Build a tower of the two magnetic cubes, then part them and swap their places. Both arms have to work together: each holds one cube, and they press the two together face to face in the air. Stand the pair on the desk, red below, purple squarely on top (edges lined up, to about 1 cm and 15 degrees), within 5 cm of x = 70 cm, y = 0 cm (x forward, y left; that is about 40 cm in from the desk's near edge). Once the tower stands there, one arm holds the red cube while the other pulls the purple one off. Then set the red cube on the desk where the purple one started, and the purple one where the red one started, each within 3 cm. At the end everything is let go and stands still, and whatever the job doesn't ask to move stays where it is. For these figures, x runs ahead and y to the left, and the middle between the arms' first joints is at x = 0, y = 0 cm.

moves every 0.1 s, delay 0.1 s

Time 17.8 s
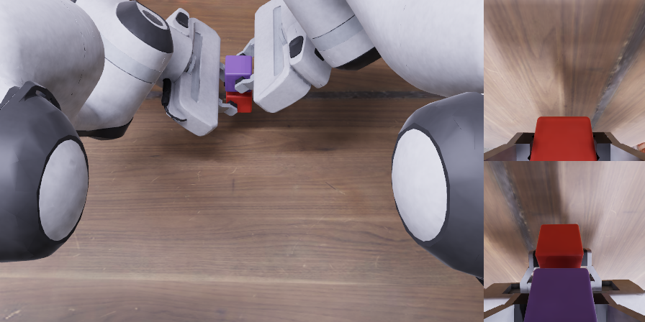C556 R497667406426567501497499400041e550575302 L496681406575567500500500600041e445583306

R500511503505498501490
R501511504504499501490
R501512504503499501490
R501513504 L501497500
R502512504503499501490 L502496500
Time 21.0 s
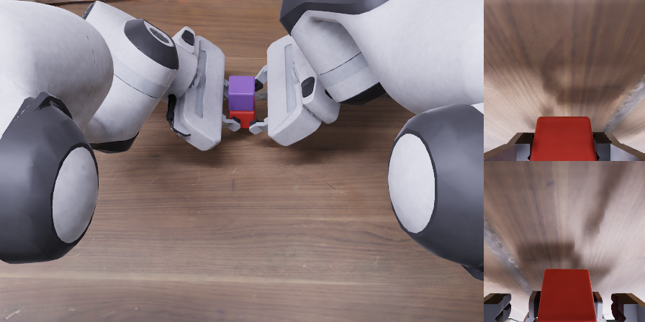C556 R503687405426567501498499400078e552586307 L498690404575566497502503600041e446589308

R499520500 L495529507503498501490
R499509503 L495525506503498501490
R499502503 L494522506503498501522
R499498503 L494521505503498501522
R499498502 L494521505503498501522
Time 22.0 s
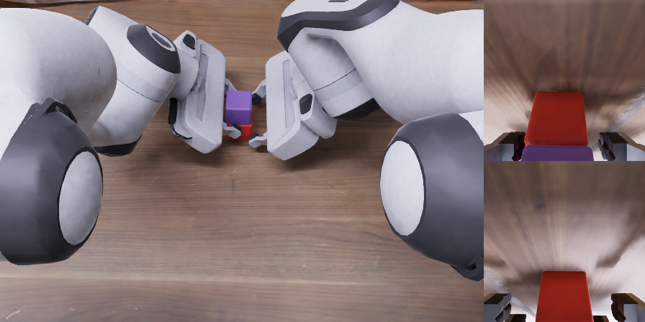C556 R503694404425567501499501400078e552590308 L498692405575566497502502600061e446591309

L494523504
R499503499 L494516503502499501517
R498505499 L493507502502499500517
R496507499 L493497502502499500509
R495508499 L493492500
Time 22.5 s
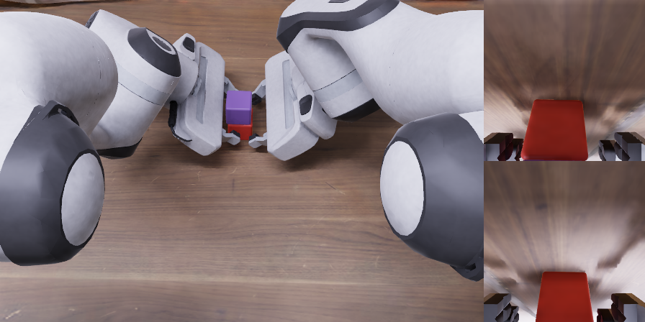C556 R502694404425567501499501400078e552590308 L497694405574567498501502600079e446592309

R495506500 L493492499
R495505501 L495491496
R495503502 L495493494
R494503502 L495495492
R494502503 L495496490
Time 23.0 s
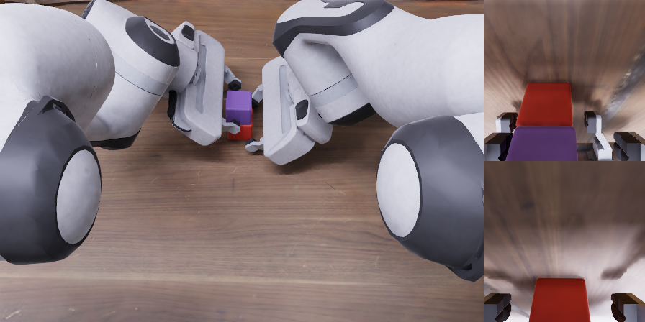C556 R501696404425567501499501400078e552591309 L498689407575566500501499600078e446590309

R494502503 L496496489
R493502503 L497496489
R493502503 L497496489
R495502503 L496499489
R496502503 L495502489
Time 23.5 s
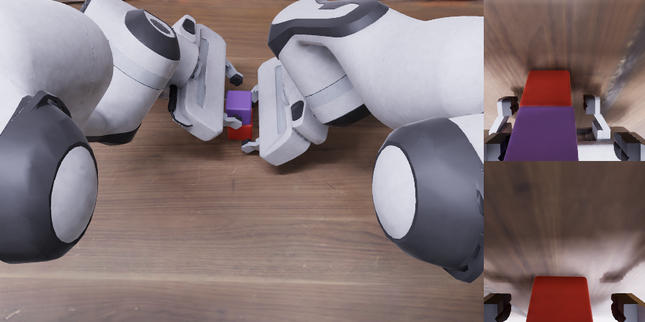C556 R499696404425567501500501400078e551592309 L498685407575566500501499600078e446588308

R498501503 L495504489
R499501503 L495506490
R499500502 L495506490
R499500502 L495506491
L495506491
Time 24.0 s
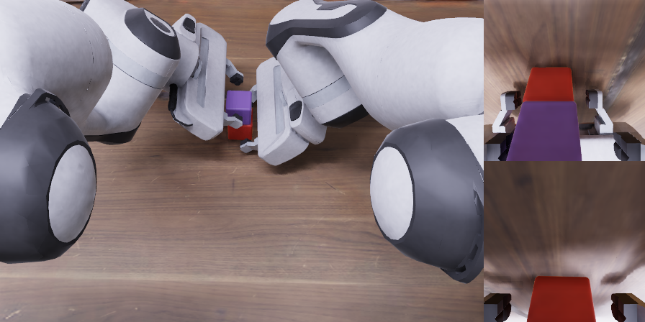C556 R499697404425567501500502400078e551592309 L498685407575566500502499600078e445587307

L494505491
L494505491
L494505491
L494505491
L494505491
L495505492
L495503495
L496501498
L497500501
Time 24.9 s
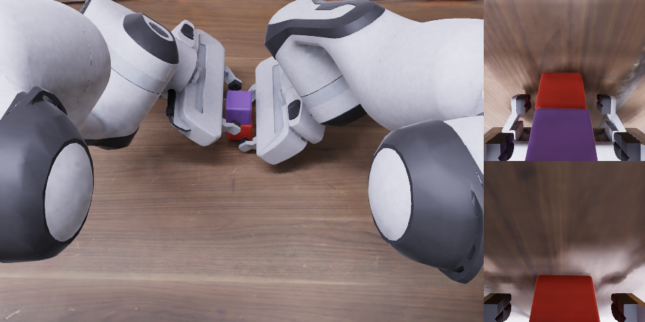C556 R498697404425567502499501400078e550593309 L498686404575566498501501600078e445586307

L498500501
L498501502
L499502502
L499502502
L499502502
L499502502
L499502502
L499502502
L499502502
L499501501
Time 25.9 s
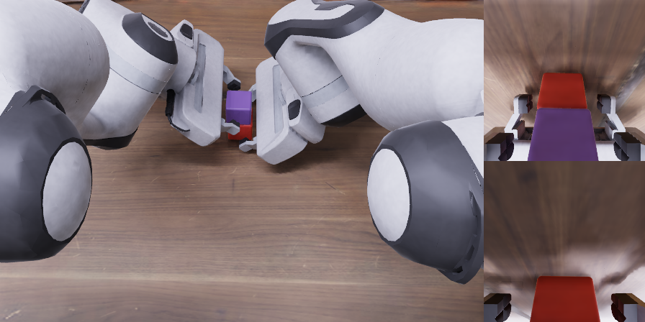C556 R498697404426567502499501400078e550593309 L497686404575567499501501600078e445586307

hold
hold
hold
hold
R500500499499500500460 L501500501501500500460
R500500499499500500460 L501500501501500500460
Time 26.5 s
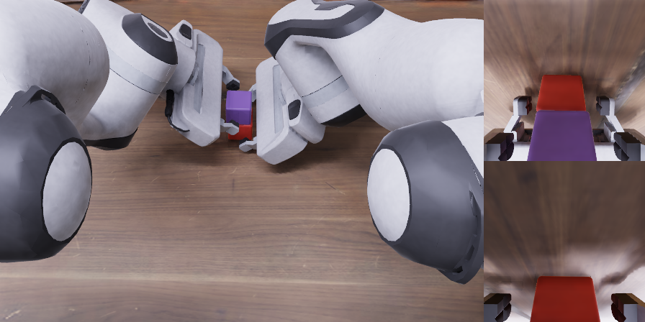C556 R499697404426567502499501400071e550593309 L497686405574567499501501600070e445586307

R500500499499500500460 L501500501501500500460
R500500499500500500460 L501500500500500500460
R500500499500500500460 L501500500500500500460
R500500499500500500460 L501500500500500500460
hold
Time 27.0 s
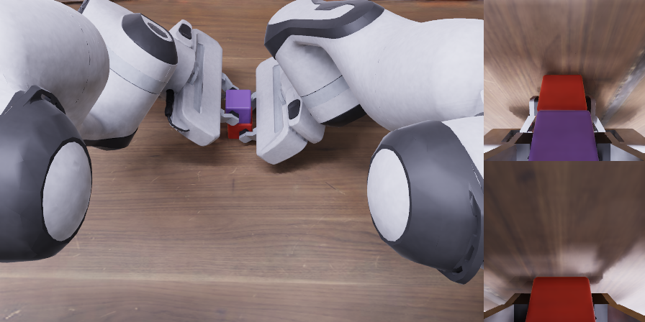C556 R498697404426567502499501400042e550593309 L497686405574567500500500600041e445585307

L501498500
L501495500
L501490500
L501485500
L501478500
L501472499
R504495497 L492474491
R507489496 L483480483
R513483490 L473489472
R519477485 L466494465
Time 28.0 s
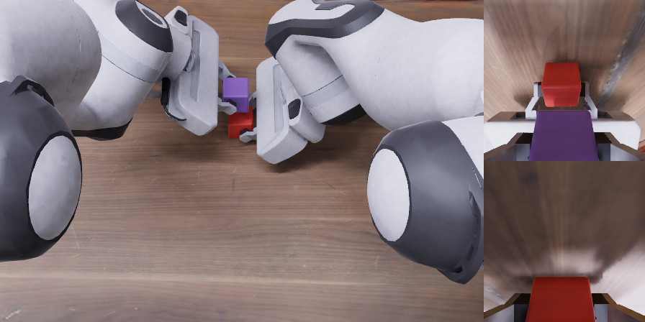C556 R499697405426567502498501400042e550592309 L495679404574568501499500600041e444580305

R518477483 L472496469
R522476477 L472498466
R524477471 L472499464501503498490
R525478468 L473500464501503498490
R529479463 L470501462
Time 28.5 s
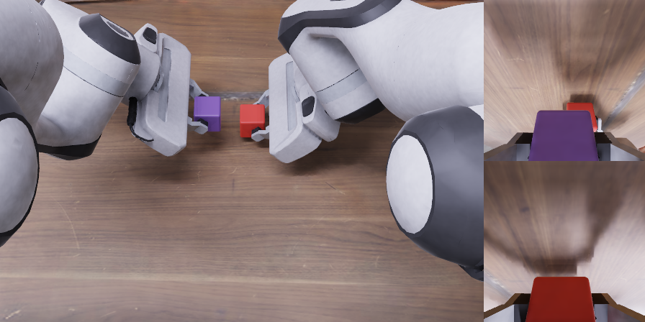C556 R505692401427568502497500400042e553585307 L484680394574568500499501600041e440572301

R531480459 L469502461
R532481457 L469502461
R533485454 L470505461
R533488453 L470507462
R529490456 L475507466
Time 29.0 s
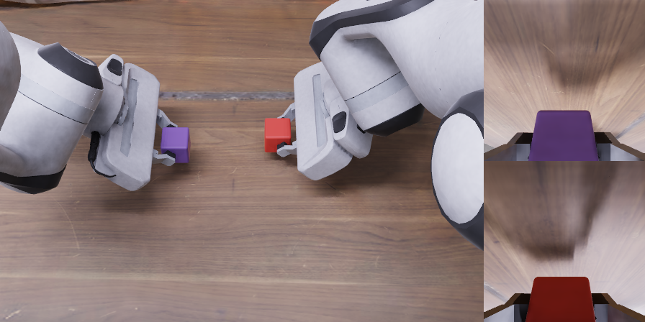C556 R516689389426568502498500400042e558575302 L470684380574568500499501600041e435566296

R525497459 L478510471
R521501464 L483512476
R517504469 L486512481
R512502478 L492508488
R508503484 L495508494
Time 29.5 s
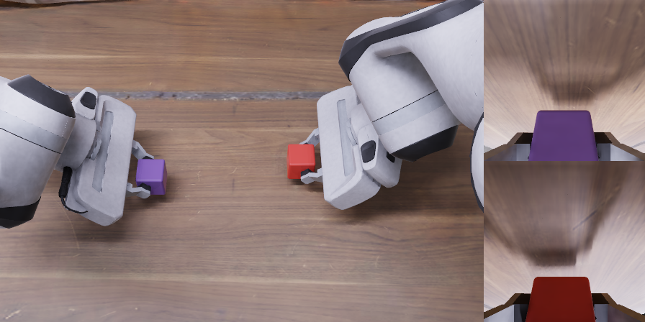C556 R523691379426567501498499400042e561570299 L463689371574567499500502600041e432564295

R505504489 L498509498
R503505491 L498511500
R503507492 L498513501
R503507494 L499513502
R503509495 L499514504
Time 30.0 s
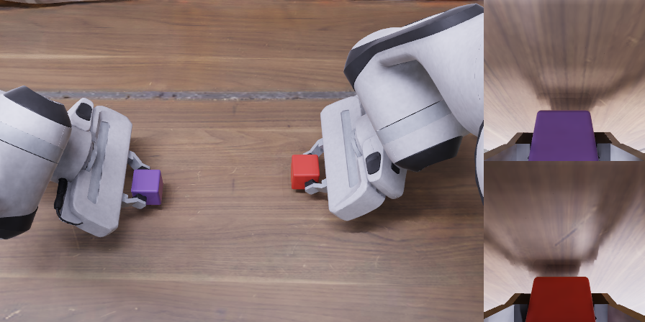C556 R524693376426567500498498400042e562570299 L461691368574567499500502600041e431564295

R502511497 L500515505
R502512497 L500515506
R502512498 L500514507
R502509499 L501511508
R501506500 L501508509
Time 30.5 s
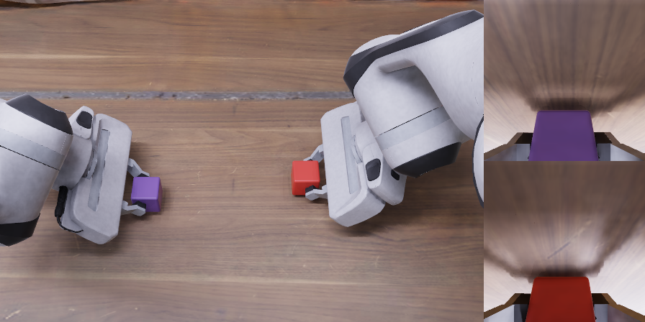C556 R525696375426567500499498400042e562571299 L461695367574568499500502600041e431566296

R501504501 L501506510
R501503501 L501506510
R501502501 L501505509
L502505507
L502503505
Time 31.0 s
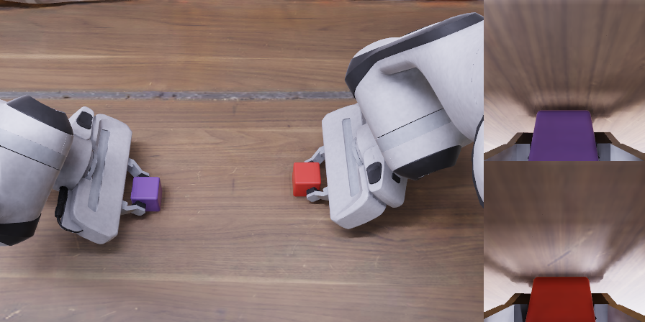C556 R525697375426567501499500400042e562571300 L461696368574568499500501600041e431567297

R499502500 L503502505
R498502500 L503501504
R498502500 L503501504
R499501500 L503501504
R499501500 L502501504
R499501500 L502502504
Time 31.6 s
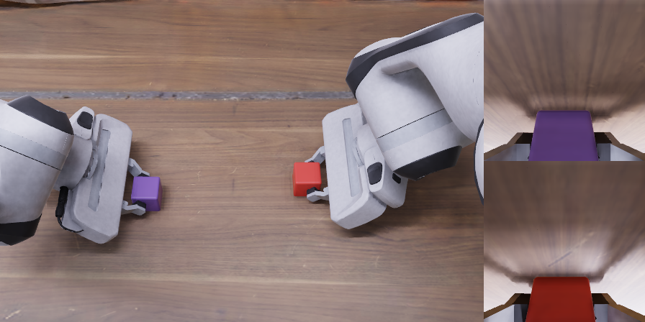C556 R525697375426567501499500400042e562571300 L461696369574567499501500600041e431567298

L502502503
L501502502
hold
hold
hold
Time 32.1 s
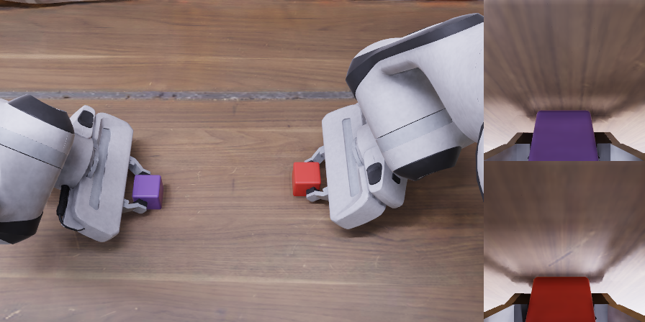C556 R525697375426567502499501400042e563571300 L461696369574567500501500600041e430568298

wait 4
R500501499500500500521 L501501499500500500522
R500501499500500500521 L501501499500500500522
R500501499500500500521 L501501499500500500522
R500500499500499500507 L500501500500500500506
hold
